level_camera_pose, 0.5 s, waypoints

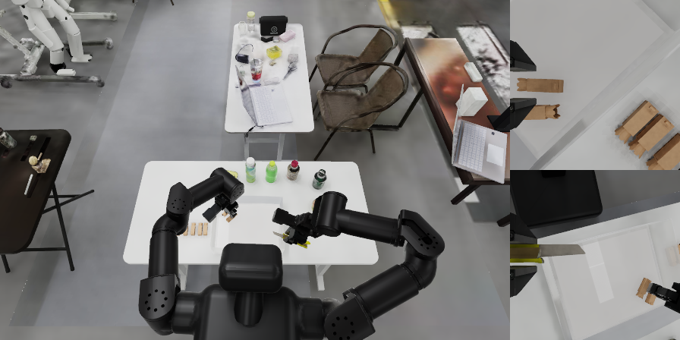R 137 1129 407, -32 94 12, 29 -2 96, 23. L -117 1304 588, 2 100 1, -72 1 69, 30. Camera 1378, 0 84 54, 100 0 0
R534782352468594512529498596023 L471826397502600501428501569030

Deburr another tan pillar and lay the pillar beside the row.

R534782352468594512529498596000 L472839398496600504431495572030
